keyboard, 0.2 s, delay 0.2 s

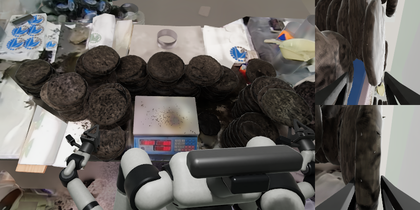R 634 726 343, 0 14 99, 0 -99 14, 29. L -250 868 353, 25 23 94, 6 -97 22, 48. Camera 1079, 4 87 50, 100 -5 0

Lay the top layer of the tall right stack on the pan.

R> a39 r4 w12 k2 q12 l1 x29 L> x1
